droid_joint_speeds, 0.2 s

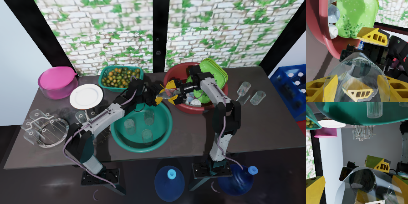R joints 8 107 95 -62 -71 109, 361 -99 263, -4 95 -31, -100 -4 3, 87. L joints -39 94 78 -8 22 -90, 345 -56 285, 41 -83 -38, 32 -26 91, 51. Camera -197 4 995, 57 -1 -82, -6 -100 -3

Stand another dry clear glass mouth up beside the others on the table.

[0.00, -0.01, -0.01, 0.00, 0.00, 0.00, 0.09, 0.00, 0.00, 0.00, 0.00, 0.00, 0.00, 0.89]
